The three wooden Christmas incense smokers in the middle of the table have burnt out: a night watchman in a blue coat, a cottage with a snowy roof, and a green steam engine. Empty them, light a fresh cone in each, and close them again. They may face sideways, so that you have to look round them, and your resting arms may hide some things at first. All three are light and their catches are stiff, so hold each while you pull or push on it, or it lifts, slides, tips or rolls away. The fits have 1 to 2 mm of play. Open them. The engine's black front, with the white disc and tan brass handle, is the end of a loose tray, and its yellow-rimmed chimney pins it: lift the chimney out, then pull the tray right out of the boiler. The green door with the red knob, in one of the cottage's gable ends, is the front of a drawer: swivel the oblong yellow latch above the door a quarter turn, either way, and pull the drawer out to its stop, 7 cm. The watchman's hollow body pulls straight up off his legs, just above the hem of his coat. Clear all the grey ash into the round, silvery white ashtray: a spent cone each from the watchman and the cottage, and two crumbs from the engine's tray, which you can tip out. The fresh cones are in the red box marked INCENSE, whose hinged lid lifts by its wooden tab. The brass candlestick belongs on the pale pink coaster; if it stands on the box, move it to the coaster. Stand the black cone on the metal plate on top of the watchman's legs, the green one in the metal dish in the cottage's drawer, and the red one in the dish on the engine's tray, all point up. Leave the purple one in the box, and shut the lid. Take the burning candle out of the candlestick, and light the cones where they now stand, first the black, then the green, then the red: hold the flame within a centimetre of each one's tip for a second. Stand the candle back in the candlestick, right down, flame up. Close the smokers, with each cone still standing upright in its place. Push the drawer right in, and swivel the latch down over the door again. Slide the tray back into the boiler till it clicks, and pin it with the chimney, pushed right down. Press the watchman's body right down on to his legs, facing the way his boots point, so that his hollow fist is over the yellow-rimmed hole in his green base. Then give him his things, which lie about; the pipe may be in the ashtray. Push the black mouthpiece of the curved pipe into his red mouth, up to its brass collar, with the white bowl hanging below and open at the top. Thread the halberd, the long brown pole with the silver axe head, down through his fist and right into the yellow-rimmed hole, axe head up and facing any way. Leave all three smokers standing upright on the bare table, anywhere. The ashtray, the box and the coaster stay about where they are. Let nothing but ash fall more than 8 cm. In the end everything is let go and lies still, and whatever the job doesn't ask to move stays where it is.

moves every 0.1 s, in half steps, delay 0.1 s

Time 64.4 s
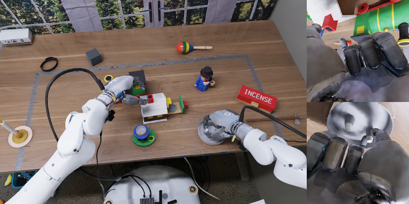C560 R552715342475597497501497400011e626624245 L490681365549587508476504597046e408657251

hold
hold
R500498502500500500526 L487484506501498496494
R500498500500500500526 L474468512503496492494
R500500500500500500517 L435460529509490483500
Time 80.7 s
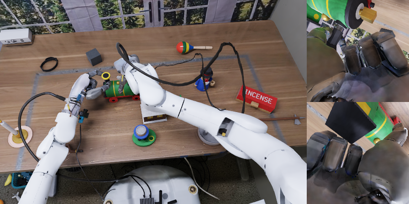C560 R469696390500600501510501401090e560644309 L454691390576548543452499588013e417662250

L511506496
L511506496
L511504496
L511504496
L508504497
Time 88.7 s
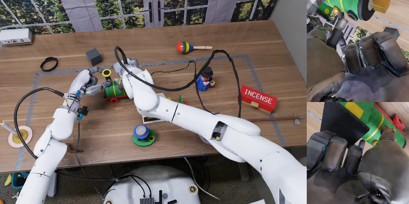C560 R468698390499600501503501400044e556646307 L456684388578549539454503589013e415662247

R508512499 L485498506
R508512499 L487498506
R508512499 L491498505
R508512499 L495498503
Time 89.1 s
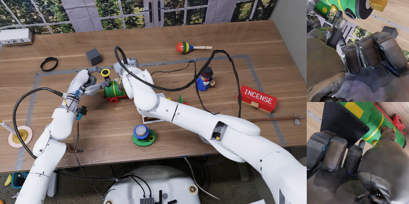C560 R468698390499600501503501400044e556646307 L455684389577549540453503588013e415662247

R508512499 L495498503
R508512499 L495498503
R508512499 L496498501
R508512499 L498498502
R508512499 L498498502
R508512499 L498498502
R508512499
R508512499 L498498502
R508512499
R508512499 L488490498499502506490
R508512499 L481480495496502514490
R508514499 L452500485487502532490
R508514499 L429528473481504548490
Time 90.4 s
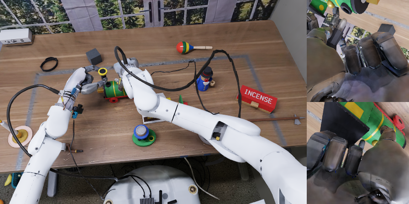C560 R468698390499600501503501400044e556646307 L451683388573557538453502588012e411660246

R508512499 L412542469478504555490
R510512499 L410544467477504557490
R510512499 L412544467475504557490
R510512499 L414546467475506559490
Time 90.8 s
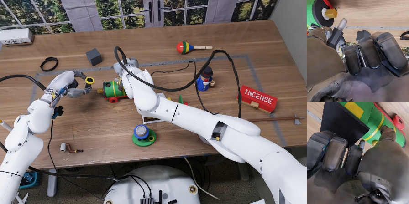C560 R467698390499600501503501400044e556646307 L434692382546586524455498589012e399652244

R510512499 L416544469475506559490
R510512499 L415544471475506557490
R510512499 L418544470475506557490
R510512499 L418546470475506557490
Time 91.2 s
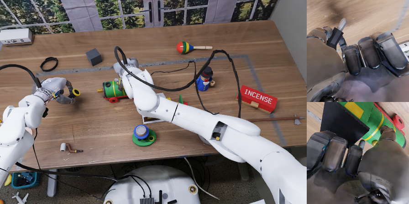C560 R467698390499600501503501400044e556646307 L415702375506600506459497591012e392643247

R510510499 L427544473478506551490
R510510499 L433544476479504547490
R510510499 L458544484486502528490
R508510499 L485544492494502511490
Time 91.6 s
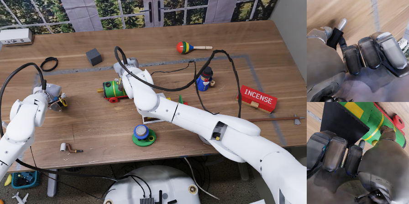C560 R468698390499600501503501400044e556646307 L399712370469595491464497593013e390639251

R508512499 L497536495
R508512499 L503530496
R508512499 L502516498
R508512499 L500508498
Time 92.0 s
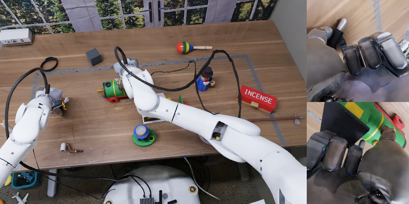C560 R468698390499600501503501400044e556646307 L399717370468594491464497593013e391641252

R508512499
R508512499
R508512499
R508512499
R508512499
R510512499
R510512499 L502500500500500500528
R508512499 L502500500500500500528
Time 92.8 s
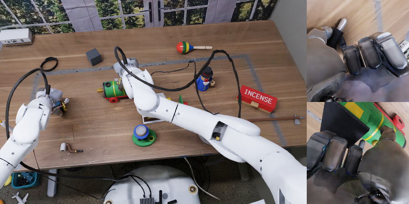C560 R467698390499600501503501400044e556646307 L399718369468594491464497593017e391641252

R508512499 L500500500500500500519
R510514499
R510514499
R510514499
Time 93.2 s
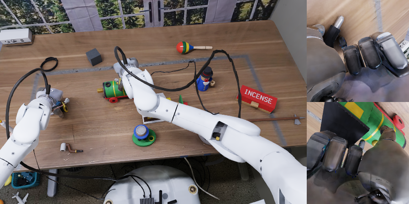C560 R467698390499600501503501400044e556646307 L399718370467594491464497593035e391641252

R510512499
R510512499
R510512499
R510510499 L506480501
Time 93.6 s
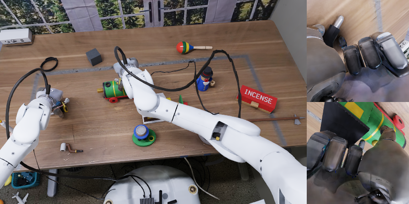C560 R467698390499600501503501400044e556646307 L399718370467594491464497593035e391641252

R510510499 L510460503
R510510499 L532438519504502486500
R508510499 L550428530508502473500
R508510499 L569436542515504456500
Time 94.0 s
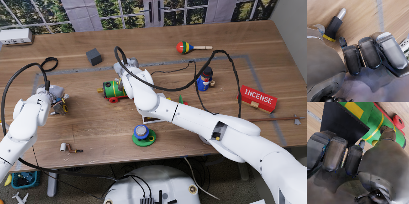C560 R468698390499600501503501400044e556646307 L404711370475596491465500594036e390640252

R508512499 L584448549517506442500
R508512499 L584462547515504440500
R508512499 L584466547515504440500
R508512499 L577470542514504443500
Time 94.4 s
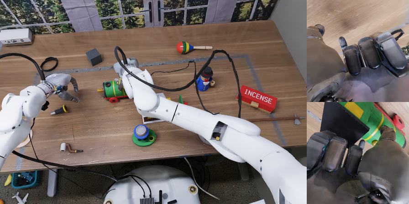C560 R468698390499600501503501400044e556646307 L425700381522598503471504596036e393642254

R510512499 L565474538511504451500
R510512499 L544480531509502465500
R510512499 L529486524505500477500
R510512499 L512492512504500488500
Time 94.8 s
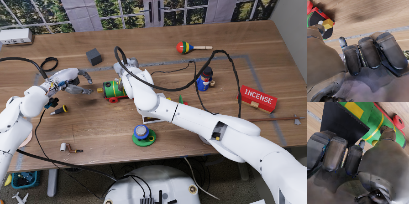C560 R467698390499600501503501400044e556646307 L436696386546589507474506596036e397646257

R508512499 L503494507
R510514499 L497498504
R510514499 L497498504
R510514499 L497498504
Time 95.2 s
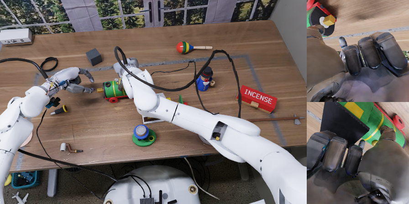C560 R467698390499600501503501400044e556646307 L437696386549587508475505597036e399647258

R510512499
R510512499
R510512499
R510510499
R510510499
R510510499
R510510499
R508510499 L510514501
R508512499 L518530501
R508512499 L526544500
R508512499 L528548500
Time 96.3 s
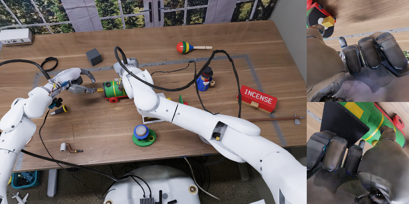C560 R468698390499600501503501400044e556646307 L438699387549587509474504597036e400648259

R508512499 L524540502
R508512499 L520532501
R510512499 L512518500
R510512499 L506508499
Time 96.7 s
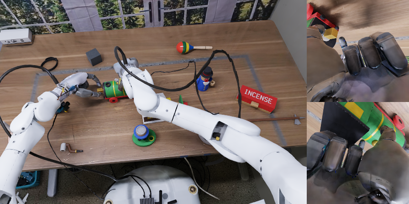C560 R467698390499600501503501400044e556646307 L442706388549587509474505597036e403650261

R510512499
R510512499
R510512499
R510514499
R510514499
R510514499
R510512499 L500500500500500500463
R510512499 L500500500500500500463
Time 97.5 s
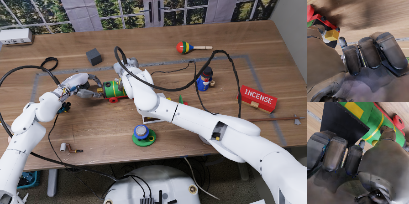C560 R467698390499600501503501400044e556646307 L443706388549587508475505597023e403650261

R510512499 L500500500500500500491
R510512499 L500500500500500500491
R510512499 L500500500500500500491
R510512499
R510512499
R510512499
R510514499
R510514499
R510514499
R510514499
R510514499
R510512499
R510512499
R510512499 L490500499
R510512499 L480498497
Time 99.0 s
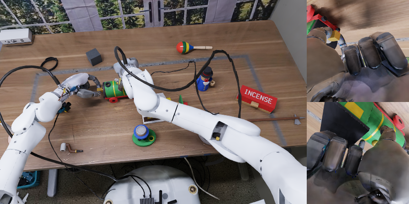C560 R467698390499600501503501400044e556646307 L443706388549587508475505597011e403650261

R510512499 L470498496
R510512499 L466498497
R510514499 L460498496
R510514499 L454498495
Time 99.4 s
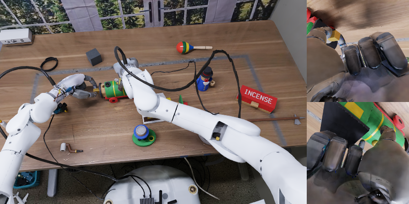C560 R467698390499600501503501400044e556646307 L438707387549587508475505597011e402649261

R510514499 L444498494
R510514499 L438496493
R510514499 L432496492
R510514499 L430494492
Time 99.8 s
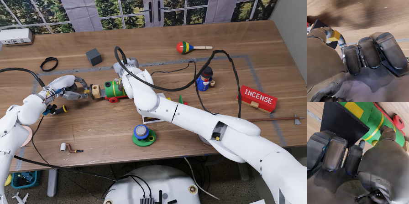C560 R467698390499600501503502400044e556646307 L428707385549587508475505597011e399646261

R510512499 L440494495
R510512499 L450494497
R510512499 L474494500
R510512499 L490494502
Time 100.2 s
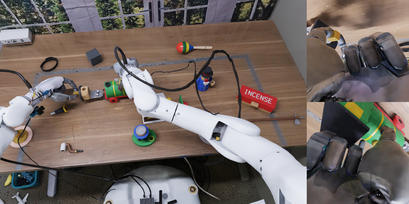C560 R467698390499600501503502400044e556646307 L418706384549587508475505597011e398644262

R510512499 L500494502
R510512499 L500496500
R510510499 L502496500
R510510499 L500496502
R510510499 L500496502
R510510499
R510510499
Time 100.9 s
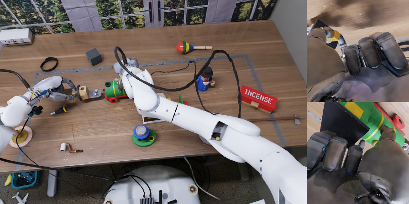C560 R467698390499600501503501400044e556646307 L417706384549587508474505597011e397643263

R508512499
R508512499
R508512499
R510512499
R510512499
R508484499 L491484495
R508456499 L479468489
R504430501 L482446457
R501416506 L495432426
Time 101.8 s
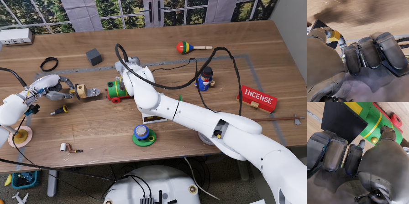C560 R469694389500600499502499400044e558644309 L415701382549587509475505597011e395642259

R542434500510504498500 L528432407500506502491
R580448492517506494500 L549438402500510502491
R605478475515508492500 L585458419500516502491
R610492468517508492500 L606478439497520504491
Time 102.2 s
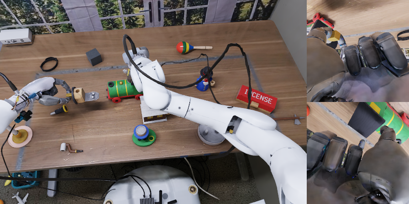C560 R482682389504600508498508400044e567642310 L422686367550586508478504598011e387637241

R614496466517508492500 L624494456498524502491
R616498465517508492500e594494463 L628500468500526500491
R616496469517508492500e591490459 L631502475500526498491
R616496469518508490500 L633498477500526498491
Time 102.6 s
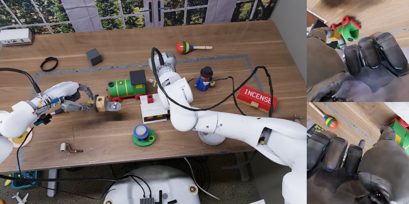C560 R507680384511597521492522403044e587642303 L446684358549587499495505600011e388638239

R616500469517510492500 L634498479500524500491
R616506469517510492500 L634498479502524500491
R618516467516510490500e571496417 L636496480502526498491e529526547
R618522467516510490500e565494413 L634496479500526498491e535526554
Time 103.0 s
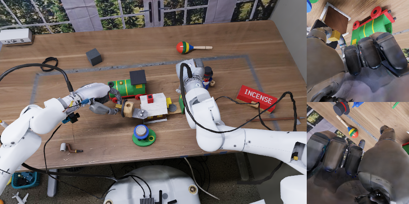C560 R534680379520592535487538408044e605639289 L475685353548587490514504599011e394645248

R622530469515510492500 L632496479500526498491
R621534471517510492500 L635496477500526498491
R621542471515510492500e542486421 L635496477500526498491
R620546469516512490500e532494420 L634498479500526500491
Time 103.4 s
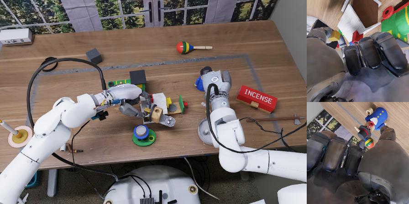C560 R556684374526586544484549414044e615636276 L498684350546587482529504595011e402650257

R626546470516514490500 L634498479500526500491
R625546472516512490500 L635496477500526498491
R625542474516510490500 L634502483500526498491
R625540474518512490500e503514411 L633508487500526500491
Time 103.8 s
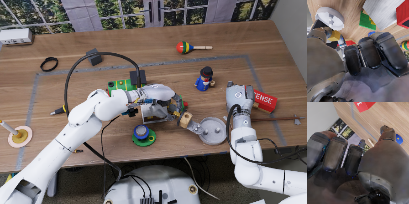C560 R580693369535578552481560422044e620634262 L524684346542587474546504589011e415653270

R613532476516510490500e493524410 L608532522500520500491
R609534476511512492500 L583554553500516500491
R581520486509510493500 L533568576500508502491
R554514490507506497500 L505562576
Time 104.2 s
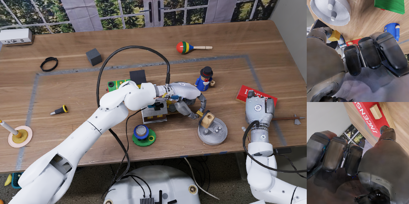C560 R600699365542570558480569430044e619637248 L543692351540586469558503582011e432650284

R527506496 L491546561
R514502498e491510480 L494532542
R504498503e492510485 L499516520
R508500499 L499506508
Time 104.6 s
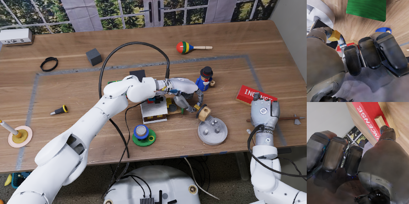C560 R604701364543569559479571432044e618639244 L543700361539587469558503581011e442642294

R506498501
hold
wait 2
L501498496510500501491
L501492494520500503491
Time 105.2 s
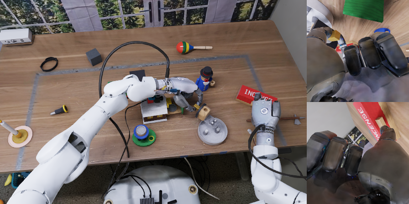C560 R605700364543569558479571432044e618639244 L543700362538587470558502581011e442642294

L504484486536500501491
L505478482546500501491
L504476472553500500491
L504478470555500500491
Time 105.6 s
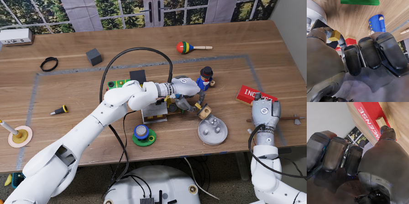C560 R605700364543569558479571432044e618639244 L543696361536593497558481579011e433648287

L504482462555502500491
L504482460554502502491
L504486460552500502491
L504490458553500500491
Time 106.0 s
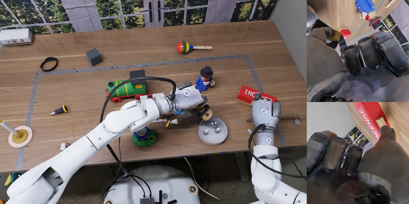C560 R605700364544569558479571432044e618639244 L543692357534587535559451564011e424654275

L503496454553502500491
L503500454552502502491
L504504456552500502491
L505506454553500500491
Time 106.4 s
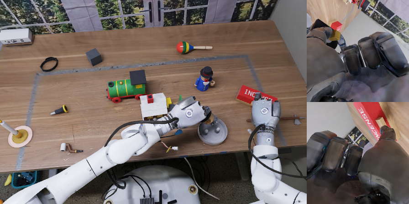C560 R605700364544569558479571432044e618639244 L543689350533562571560428535011e420659264

L504512456546500501491
L499520464540500502491
L500514476528500500491
L500510484516500500491
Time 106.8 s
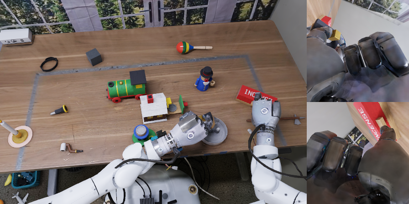C560 R605700364544569558479571432044e618639244 L544690344533540585561422513011e422662257

L501504492508500499491
hold
hold
hold
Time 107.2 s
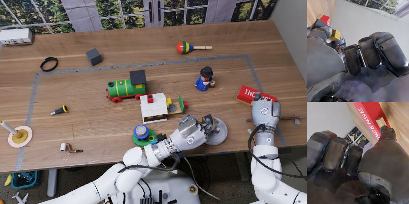C560 R605700364544569558479571432044e618639244 L544691343534535587561421509011e423663256

hold
hold
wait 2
L499498506488500500491
L500498512478500501491
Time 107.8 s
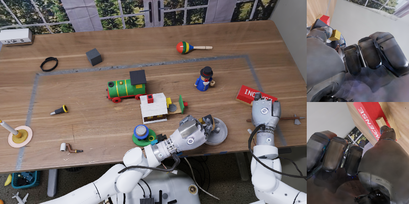C560 R605700364544569558479571432044e618639244 L544692342534537587561421510011e423663256

L496488528462500498491
L494484538448498498491
L496476544444500498491
L497476546442500497491
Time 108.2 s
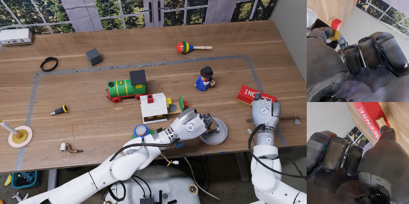C560 R605700364544569558479571432044e618639244 L544693346534564569560429537011e421660261

L495482548442500497491
L495486546442500497491
L493498547439500499491
L495500548439500499491
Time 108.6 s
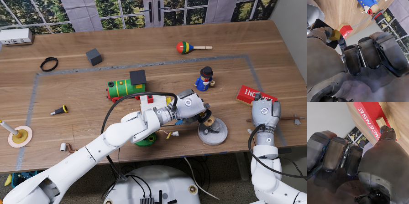C560 R605700364544569558479571432044e618639244 L544692352536588532559452565011e423655273

L495504546439498499491
L496504544439498499491
L485500536439496499491
L473492532440494497491
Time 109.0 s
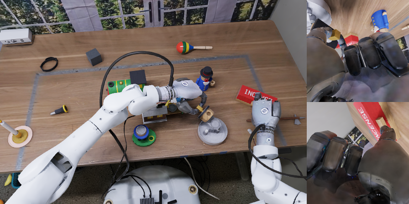C560 R605700364544569558479571432044e618639244 L543694358537592489558486580011e431650285

L434464521464486497491
L399438513490478501491
L383424499500476498491
L386426491500476498491
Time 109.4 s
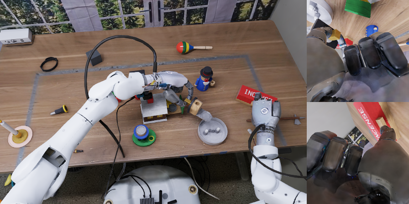C560 R605700364544569558479571432044e618639244 L529686361541587474548504588011e426648284

L386428489500476498491
L386426489502476500491
L382432491502476500491
L380438490502476500491
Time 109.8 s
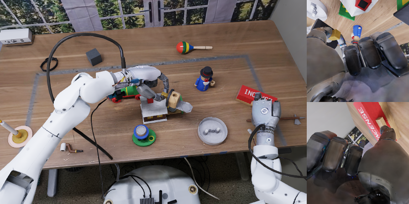C560 R605700364544569558479571432044e618639244 L504670360546587482530504595011e407648269

L370470491502472500491
L368496491502472500491
L372540487500474502491
L382564489500476502491
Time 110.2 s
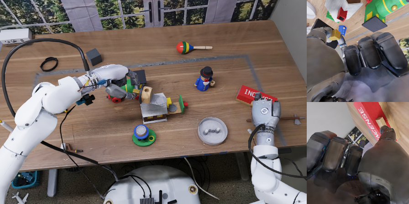C560 R605700364544569558479571432044e618639244 L482667359549587491514502599011e396645255

L391584486498478502491
L393592486496478499491
L395596487496478499491
L397596487498478502491e487486452
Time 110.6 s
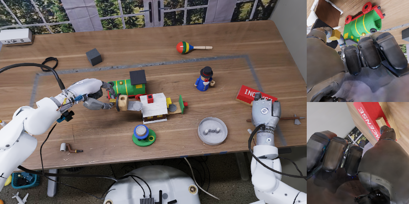C560 R605700364544569558479571432044e618639244 L461682358550587499497502600011e391643241

L397592489498478502491e490488460
L397592487498478500491
L407586488498480500491
L417578490496482499491
